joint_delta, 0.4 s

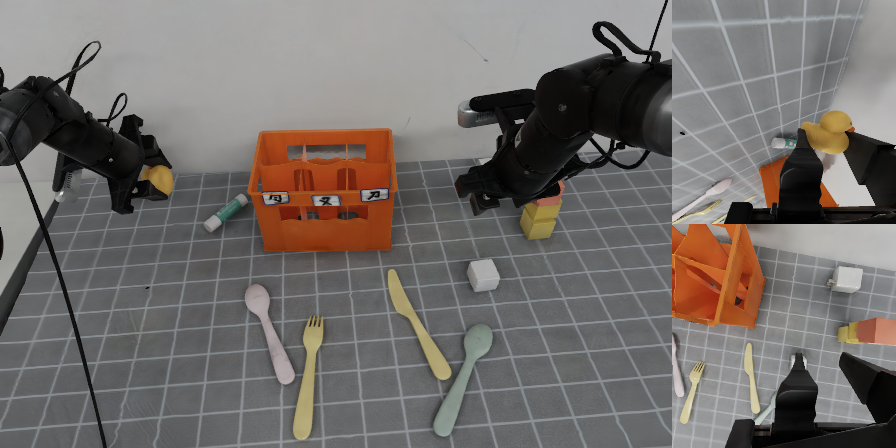R joints 19 110 -86 -4 48 10, 441 -158 122, 34 9 -94, 20 -98 -2, 49. L joints 9 136 -113 -25 54 -67, 556 318 73, 40 -30 -87, 90 -1 43, 42. Camera 11 31 568, 67 3 -74, -1 -100 -4

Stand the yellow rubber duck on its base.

R649578459510647571489 L466425656655242673496
